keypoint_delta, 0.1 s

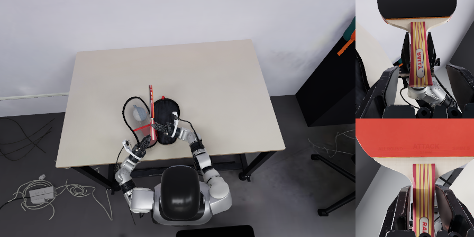R -137 900 445, -92 -34 18, -20 82 54, 29. L -155 926 394, 60 -35 72, 19 -81 -55, 56. Camera 1072, -2 88 47, 100 2 0

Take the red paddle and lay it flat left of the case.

R500500500494524515506477484 L514491521501504502505497497
